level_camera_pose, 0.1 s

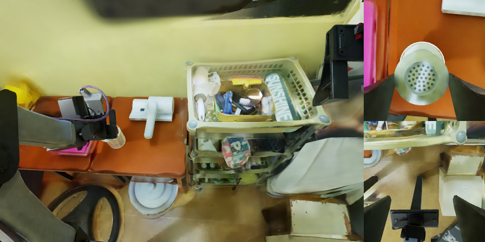R 267 253 204, 3 88 47, 100 0 -7, 87. L -308 604 356, -2 74 67, 100 -1 4, 73. Camera 724, -3 84 54, 100 4 0
R567563301503588547600500493087 L423651339498574567600499504073

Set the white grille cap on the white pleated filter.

L423651340497573568600500504054
